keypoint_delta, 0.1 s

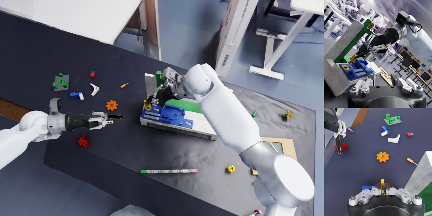R -64 755 400, -64 75 15, 21 -1 98, 6. L -159 707 303, 99 11 12, 16 -71 -69, 36. Camera 898, 0 90 44, 100 0 0

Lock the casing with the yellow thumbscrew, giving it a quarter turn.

R504511501503501506500502494 L479485522497542483493519500
